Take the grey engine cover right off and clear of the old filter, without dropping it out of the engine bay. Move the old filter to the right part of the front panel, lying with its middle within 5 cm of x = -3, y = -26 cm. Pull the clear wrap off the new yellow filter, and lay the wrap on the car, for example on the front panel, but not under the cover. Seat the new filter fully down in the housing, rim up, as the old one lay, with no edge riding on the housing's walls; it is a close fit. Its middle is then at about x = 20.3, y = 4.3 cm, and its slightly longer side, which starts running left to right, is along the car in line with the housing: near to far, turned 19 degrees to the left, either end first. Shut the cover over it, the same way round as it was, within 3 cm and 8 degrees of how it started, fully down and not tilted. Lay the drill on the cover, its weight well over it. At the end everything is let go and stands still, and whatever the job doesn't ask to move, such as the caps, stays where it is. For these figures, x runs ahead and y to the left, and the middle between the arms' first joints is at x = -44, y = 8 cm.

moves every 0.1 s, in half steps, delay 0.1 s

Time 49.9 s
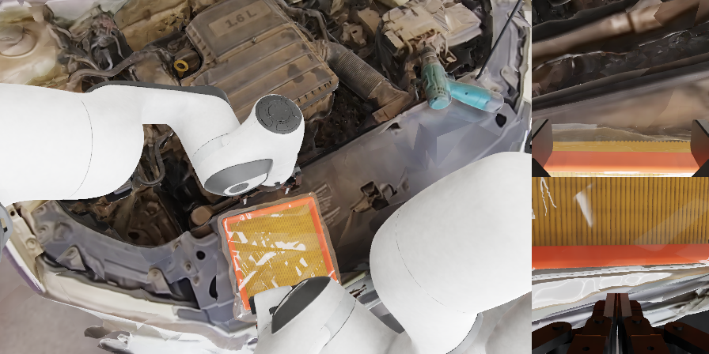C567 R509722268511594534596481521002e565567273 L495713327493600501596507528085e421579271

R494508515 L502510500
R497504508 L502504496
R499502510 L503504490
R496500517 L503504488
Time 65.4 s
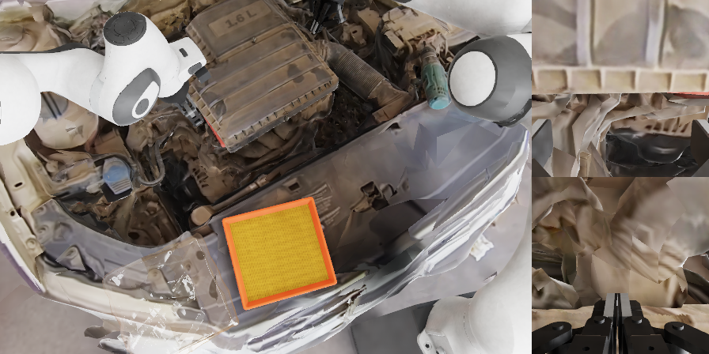C567 R528701441477597497557511418002e584613334 L450706382512597521557511418085e402586279

R496530504 L505530506
R496524504 L503524506
R496512500 L501512508
R494510499 L505512507
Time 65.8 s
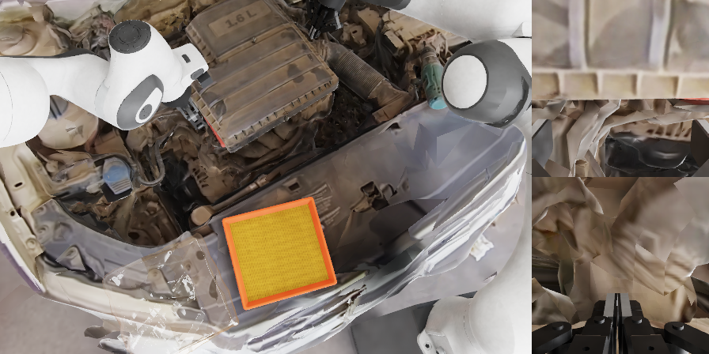C567 R527707441477597497557511419002e583615335 L451711383511597521557511418085e403589282

R494512497 L509514507
R492504497 L509504509
R491498493 L511498509
R489498491 L515500508
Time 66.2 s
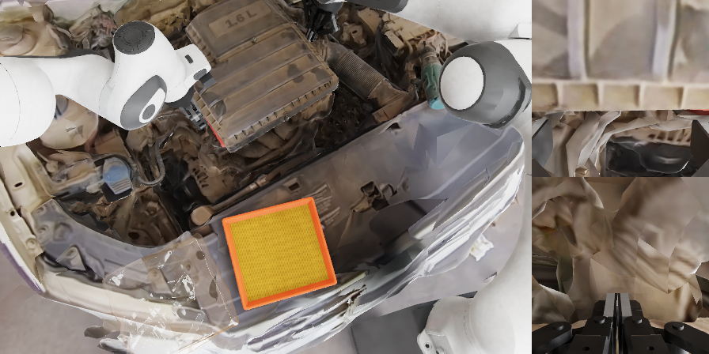C567 R526708440477597497557511419002e583615335 L453712384511597521557511419085e403590283

R489500491 L515502508
R485500490 L517502512
R485500490 L517502512
R482500486 L521500512
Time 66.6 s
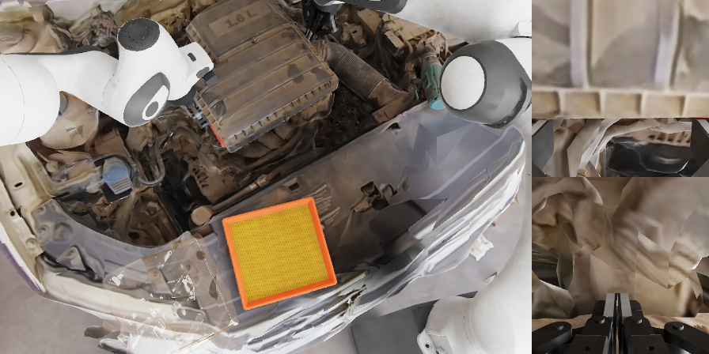C567 R526708440478598498557511418002e582614334 L453713385510597520558511419085e404591283

R478500484 L526498513
R478500484 L526496513
R478500484 L526496513
R478500484 L525496511506502495500
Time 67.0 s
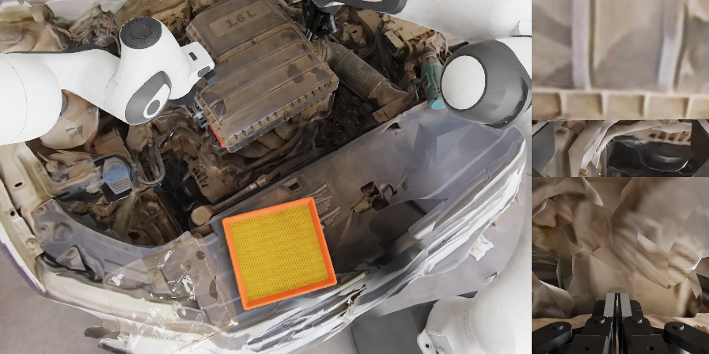C567 R526708440479598499557511418002e582614334 L453713385509598519557511419085e404591284

R476500485 L525496511506502495500
R476500485 L525496511506502495500
R476500485 L525496511504502496500
R476500485 L525496511504502496500
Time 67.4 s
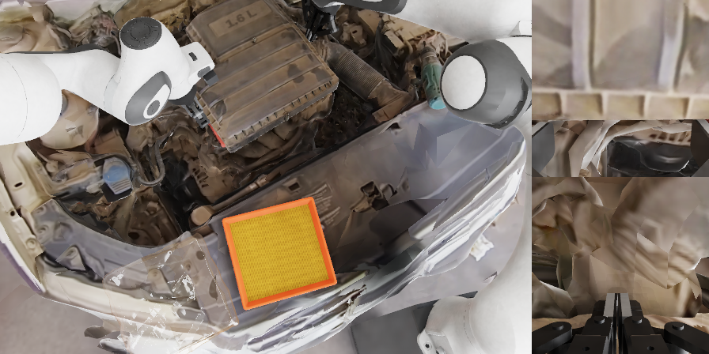C567 R526708440479598499557511418002e582614334 L453713385509598519557511419085e405591284

R476500485 L525496511504502496500
R476500485 L525496511504502496500
R476500485 L525496511504502496500
R476500485 L525496511504502496500
R476500485 L525496511506500495500
R478496484 L527492511506500495500
R478494484 L527490511506500495500
R478488482 L527482509503502494500
R478480482 L527476509503502494500
R478464480 L527460507504500496500
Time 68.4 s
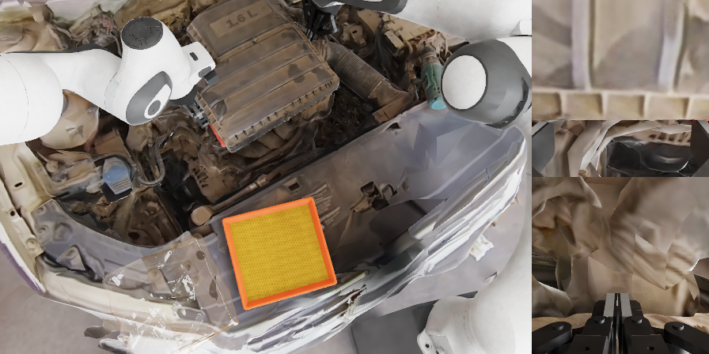C567 R526707440479598499557511418002e583612334 L453712385510598519557510419085e405590283

R478454480 L529448507506500495500
R479444478496500504499 L531438505504500496500
R479440476494500505499 L531434505503502494500
R477462478494498505499 L525456507504502496500
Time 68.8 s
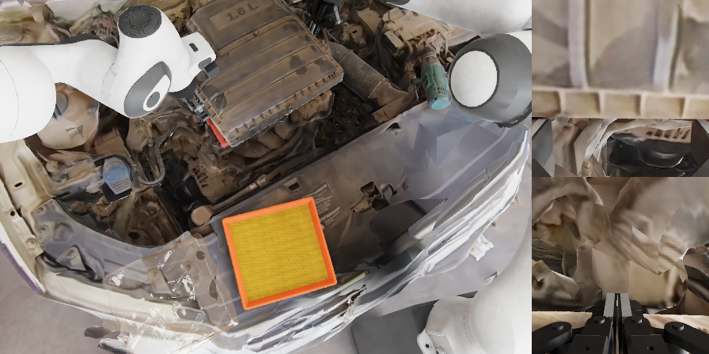C567 R527698439480598499556511418002e583608332 L454703384509598519558511419085e405587280

R474484481496498504499 L523478507506502495500
R472502483497498506499 L525496509505500493500
R472500485497498506499 L523494511505502493500
R474490487496498504499 L524486513506502495500
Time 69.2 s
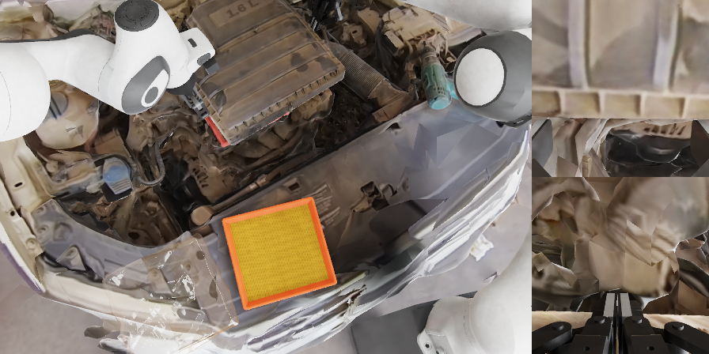C567 R527697439479598498556511418002e584607331 L454702384509598519558511419085e405585279

R474490487 L524486513504502496500
R472492487 L523488511504500496500
R472494487 L525488511506500495500
R474494487 L525488511506500495500
